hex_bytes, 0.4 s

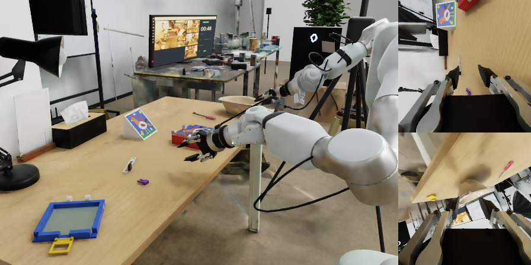R 291 407 1588, -62 49 61, -78 -42 -46, 49. L -53 425 1000, -75 47 47, 51 86 -6, 43. Camera 484, 0 33 94, 100 0 0

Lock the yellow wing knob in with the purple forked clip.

6B15FA84993667762E8286E680781085382056D8E6
